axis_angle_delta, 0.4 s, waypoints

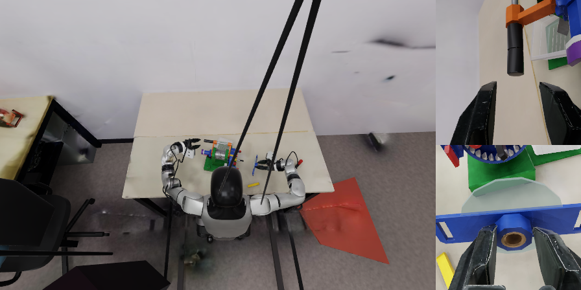R 271 -189 85, 19 85 -49, 93 -31 -18, 28. L 367 151 172, 49 -80 -35, -49 8 -87, 33. Camera -179 24 1119, 49 2 -87, 1 -100 -1

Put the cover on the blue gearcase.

right position: 1.5 4.3 0.9; rotation: 0.72 -0.59 0.37 15.2; gripper: 0.0
left position: 0.0 0.0 0.0; rotation: 0.31 -0.21 -0.93 0.1; gripper: 3.2
